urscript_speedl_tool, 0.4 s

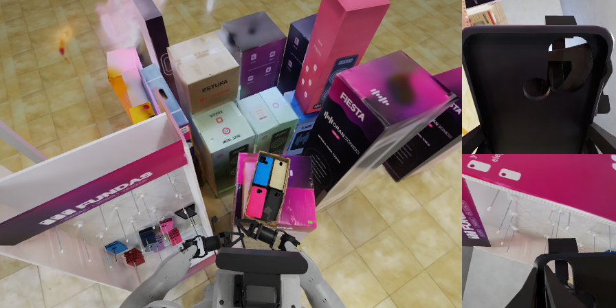R 29 1067 286, -91 -10 40, 1 96 26, 7. L 40 1113 242, 97 -9 23, -3 -96 -26, 73. Camera 1348, 0 87 49, 100 0 0

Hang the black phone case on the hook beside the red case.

speedl(in_tool([0.001, -0.001, 0.000, 0.00, 0.00, 0.00]), a=5) # right
rq_move(205) # right
speedl(in_tool([-0.002, 0.001, -0.001, -0.01, -0.02, 0.00]), a=5) # left
rq_move(62) # left
